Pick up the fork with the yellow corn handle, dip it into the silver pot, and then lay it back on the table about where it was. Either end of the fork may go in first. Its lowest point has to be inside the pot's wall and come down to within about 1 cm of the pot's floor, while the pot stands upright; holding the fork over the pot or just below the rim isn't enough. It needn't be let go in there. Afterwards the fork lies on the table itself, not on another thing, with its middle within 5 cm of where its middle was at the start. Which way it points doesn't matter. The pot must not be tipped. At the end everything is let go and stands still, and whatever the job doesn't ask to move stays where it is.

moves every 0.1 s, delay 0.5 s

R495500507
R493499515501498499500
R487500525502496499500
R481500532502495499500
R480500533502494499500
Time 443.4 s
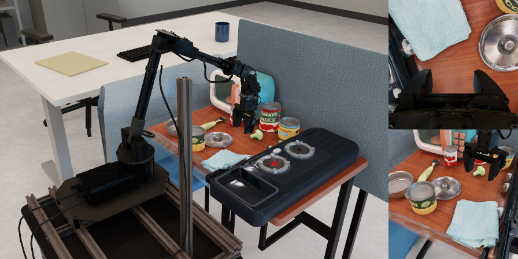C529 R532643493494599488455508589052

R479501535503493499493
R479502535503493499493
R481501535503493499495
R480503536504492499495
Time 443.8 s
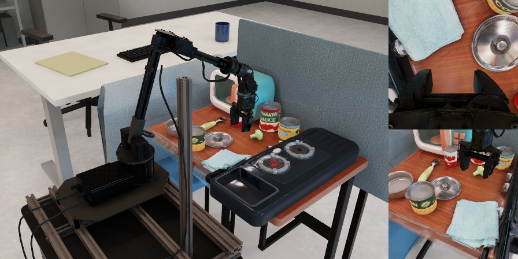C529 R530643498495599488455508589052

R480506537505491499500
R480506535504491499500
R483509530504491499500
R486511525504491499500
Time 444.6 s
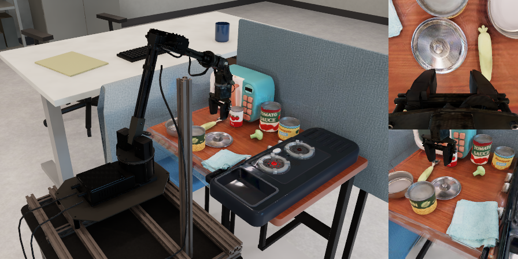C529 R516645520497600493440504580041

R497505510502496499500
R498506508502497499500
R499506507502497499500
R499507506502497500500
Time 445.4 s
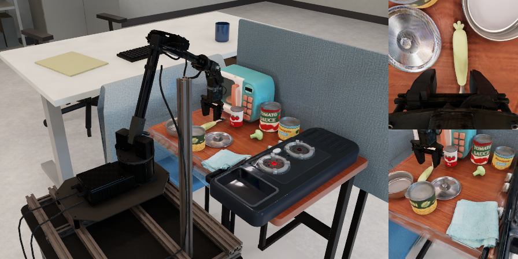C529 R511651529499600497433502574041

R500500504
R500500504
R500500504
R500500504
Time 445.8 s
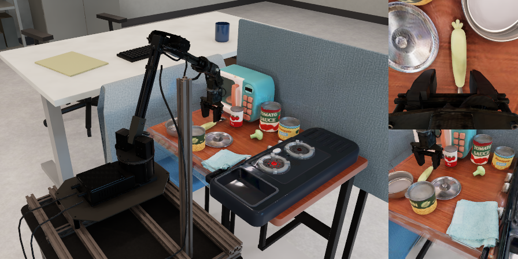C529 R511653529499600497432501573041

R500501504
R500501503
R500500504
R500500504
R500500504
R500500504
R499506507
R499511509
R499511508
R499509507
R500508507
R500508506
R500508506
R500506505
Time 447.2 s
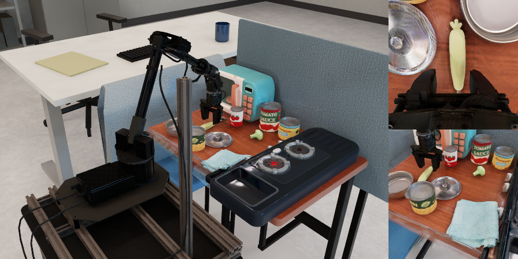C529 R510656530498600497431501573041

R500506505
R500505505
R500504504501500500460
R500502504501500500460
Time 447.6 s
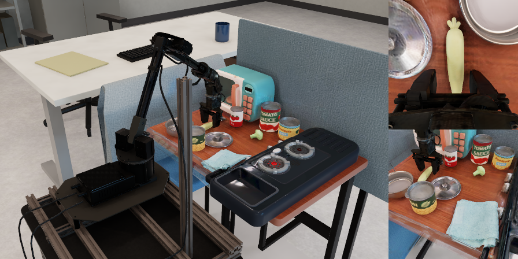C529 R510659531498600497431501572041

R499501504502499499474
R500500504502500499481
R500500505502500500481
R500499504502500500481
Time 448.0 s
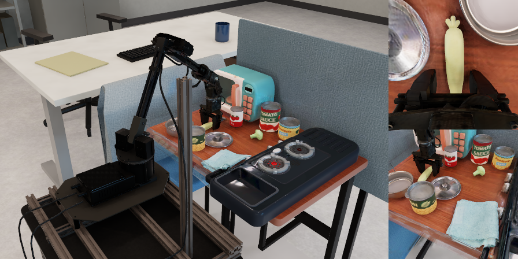C529 R511661531499600497431501572034

R500500504
R500500504
R500500504
R500500504
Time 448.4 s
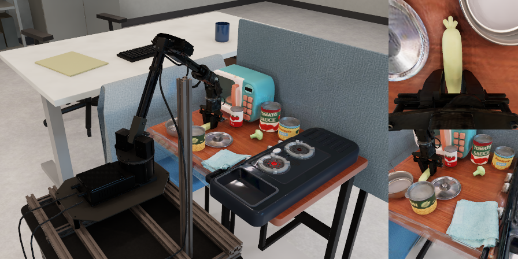C529 R511662531499600497431501572020

R500500504
R500500504
R500500504
R500500503
R500500503
R500500502
hold
R500500502
hold
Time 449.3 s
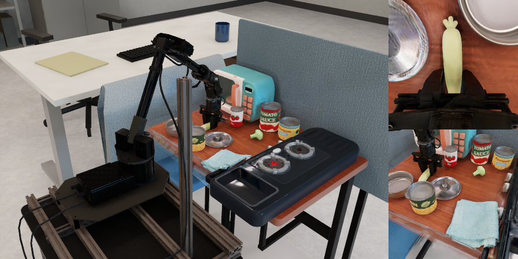C529 R510662531498600498431501572020

hold
hold
R500500502
R500500502
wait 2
R500493500499500500490
R500487499498499501490
R493474495495499505490
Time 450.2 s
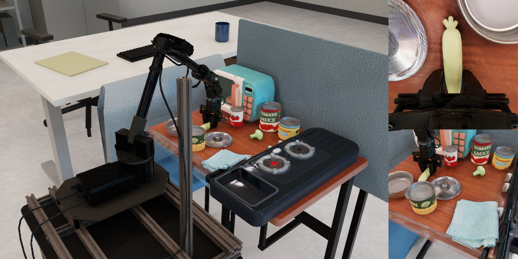C529 R510662532499600498431500572020

R486464490491500508490
R479463488490500510490
R474464488491500510490
R471471486490499510490
R470476486490500510490
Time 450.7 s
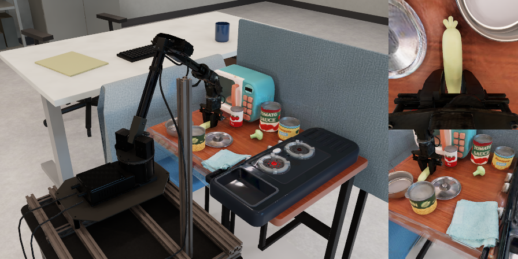C529 R510660531496600496431501572020

R479484490494500507490
R479487489494499507490
R473487484490500509490
R477489488492500507490
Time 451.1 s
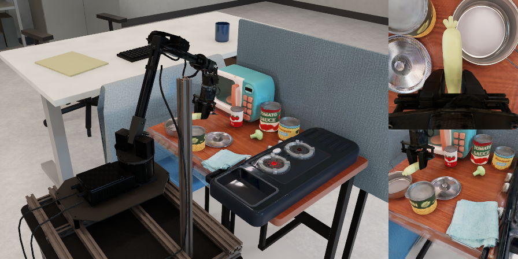C529 R501649526480596480431501572020

R479491490494499505490
R480493488494500505490
R481494488494500505490
R484494491495500504490
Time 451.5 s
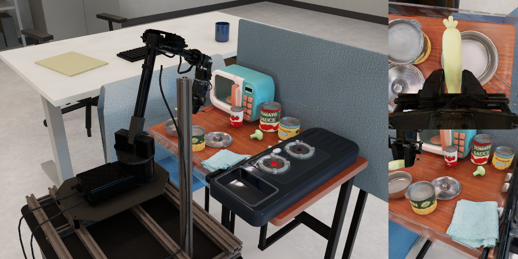C529 R491643522469590470431500572020

R487494493497500504490
R491495494497500503490
R493496494
R493497494498500502490
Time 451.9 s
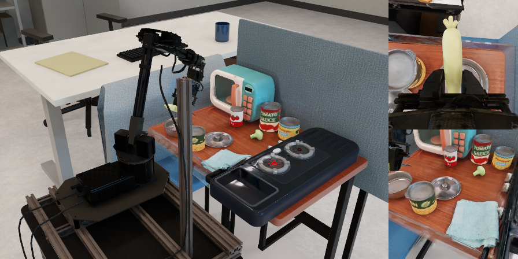C529 R483641519461584463431500572020

R492496494498500502490
R492497494498500501490
R492497494497500502490
R494497495
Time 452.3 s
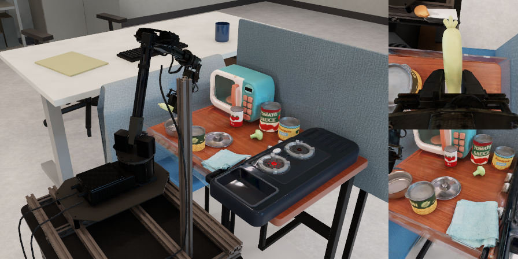C529 R478640517457581459431500572020

R497497496
R499497496
R499497497
R499497497
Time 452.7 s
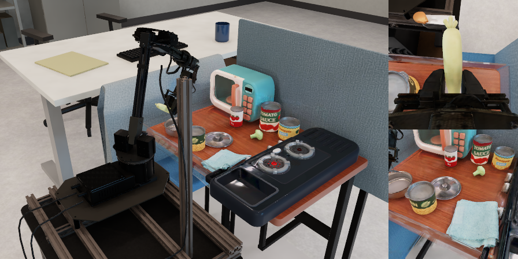C529 R476640516456579458431500572020

R499496497
R499497497
R499497497
R499497497
R499497497
R499496497
R499497498
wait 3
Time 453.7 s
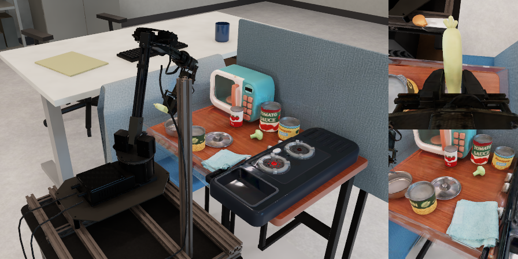C529 R475640515455578457431500572020

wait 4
R498507496
R496513492
R497516494
R499515499
R500514501
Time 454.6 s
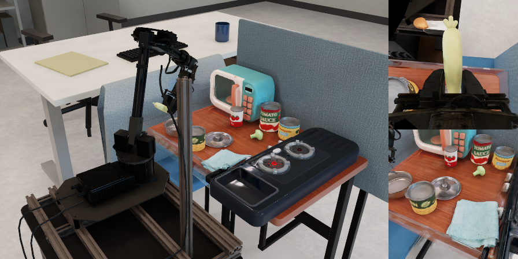C529 R475639515455578457431500572020

R500513500
R500511500
R500511500
R500511500
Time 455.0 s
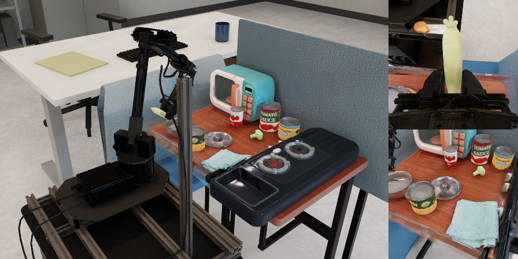C529 R473642512454577455432502573020

R500511500
R500512500
R500509500
R500505500
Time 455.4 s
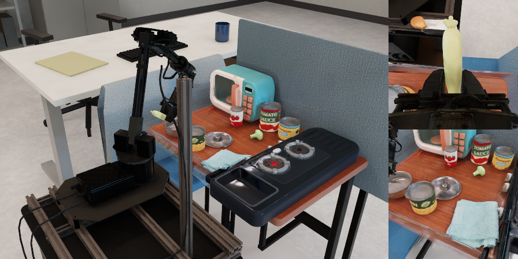C529 R473645512455578457432501573020

R501504500
R501504500
R500503501
R500504501
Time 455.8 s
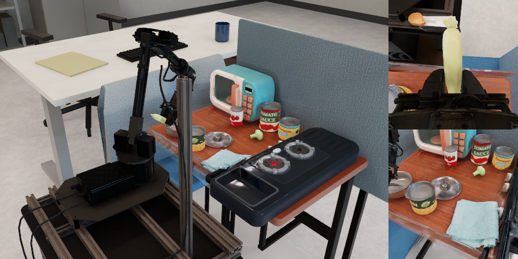C529 R473648512455578457432501573020

R501504501
R501504500
R501504500
R501504501
R500504501
R500503501
R501504501
R501504500
R502496501
R503488502
R516481509505498496490
R528477515509498492490
R534484518513499488490
R538493517514499487490
R539502516513499487490
R540507517514500487490
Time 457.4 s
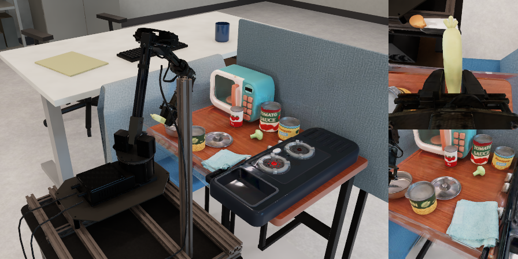C529 R473647512454577456432501573020

R527506510509500492490
R527510509507500492490
R534515514510499489490
R529511512509499491490
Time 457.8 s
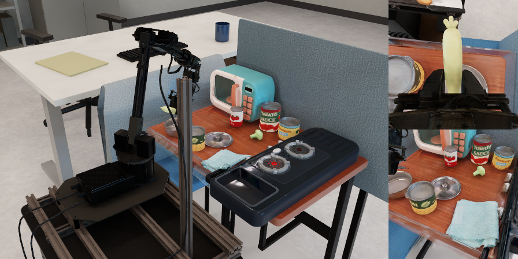C529 R483642518467588466429500571020

R528517509506499492490
R531521512508499491490
R529522511507499492490
R524522507504499495490
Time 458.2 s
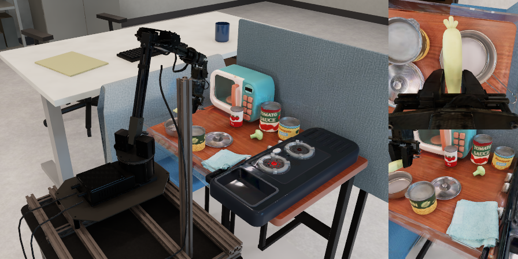C529 R493643524480596482429498570020

R519520505502499497490
R515518504
R513514504501500497490
R512512503501500497490
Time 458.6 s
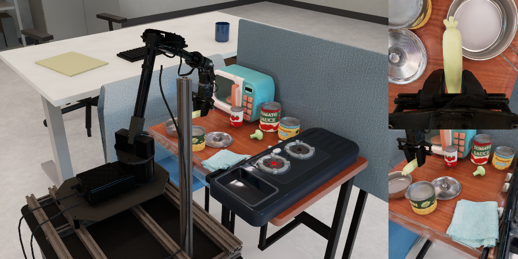C529 R503649529491599493428498570020

R511510502
R510507501
R509508500
R508509500
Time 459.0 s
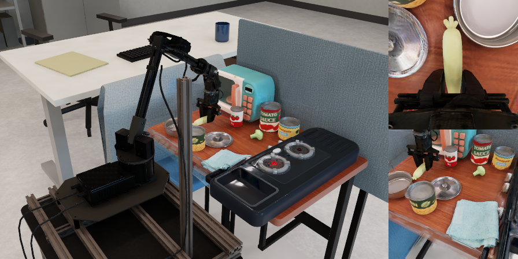C529 R508656531494600496428498570020

R508509500
R508510500
R507507500
R507504500
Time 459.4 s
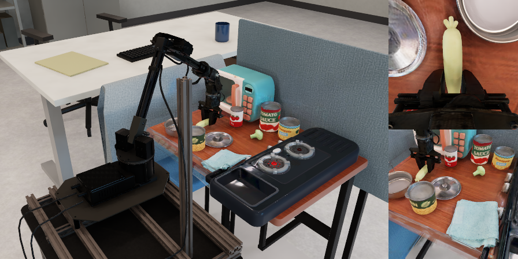C529 R509659532494600497428498570020

R507502500
R507502500
R507502500
R507502500
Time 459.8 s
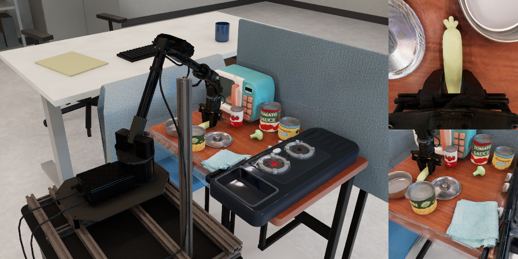C529 R510661532494600497429498570020

R507502500
R507502500
R505502499
R502501500
hold
R502501499
R501501499500499500514
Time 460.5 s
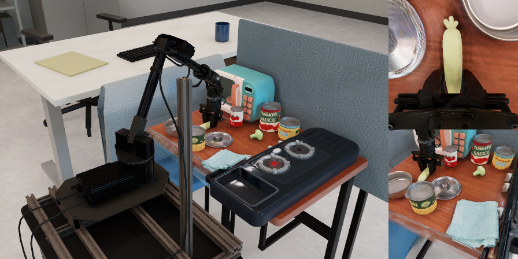C529 R510661533495600497428499570020

R500501500500499500513
R501501500500500499510
hold
hold
hold
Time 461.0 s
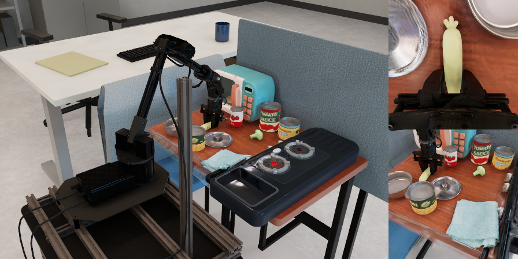C529 R511662532496600497428499570020

R501492499
R501484499
R506468495
R511457490
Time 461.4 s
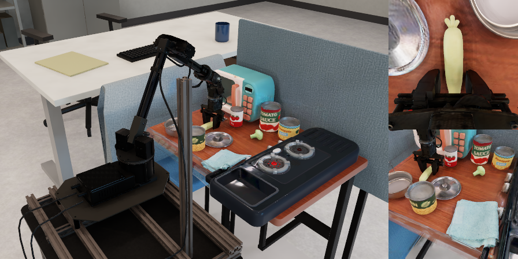C529 R511662533496600497428499569031

R522457483502500499519
R529465475502501499519
R522481478500502500511
R514490487
R507495492
R505495493
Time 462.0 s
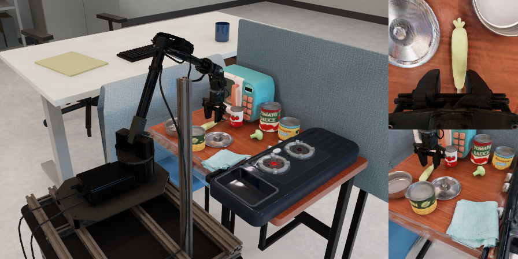C529 R514652530496600496427499568035

R502495495
R501496496
R501497497
R499497498
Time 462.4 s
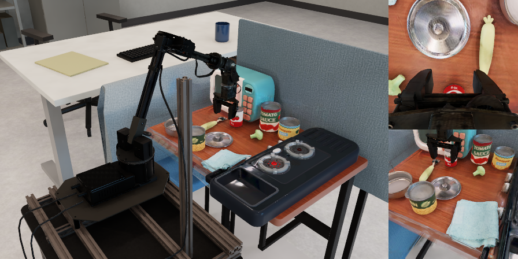C529 R521647524496600497428499569050

R499497498
R499497498
R499497498
R499497498
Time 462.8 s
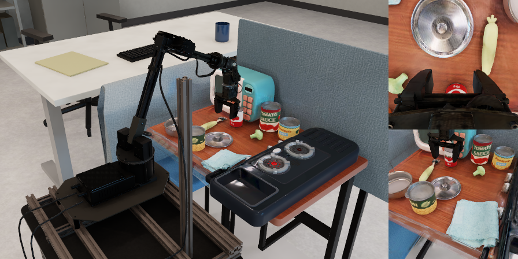C529 R522646523496600498428499569050

R499497498
R499497498
R499497498
R499497498
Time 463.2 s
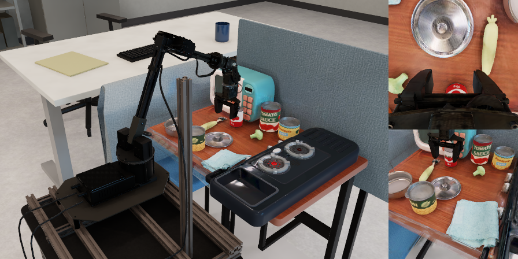C529 R522646523496600498428499569050

R499498498
R499498498
R499498498
R500497499
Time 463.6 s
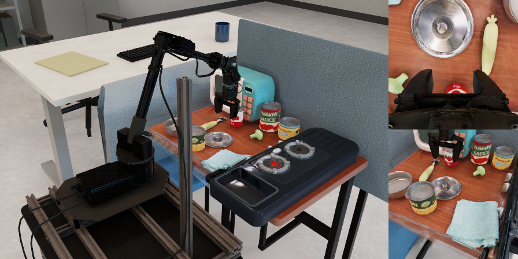C529 R522646523496600498428499569050

R499497498
R499497498
R499498498
R499497498
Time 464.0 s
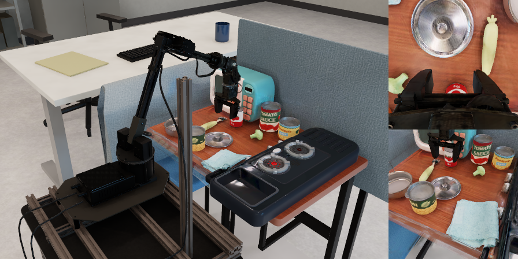C529 R522646523496600498428499569050

R499498499
R499497498
R499498498
R499497498
done
